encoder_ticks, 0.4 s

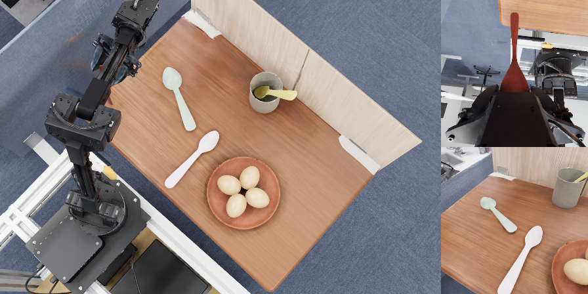R joints 24 16 1 22 118 20, 200 149 184, -79 1 -61, 6 -99 -10, 38. Camera 51 -298 1210, 17 18 -97, 67 -74 -2
2322,2230,2055,2301,3389,2281,38

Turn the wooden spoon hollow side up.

2321,2302,2050,2340,3408,2359,0
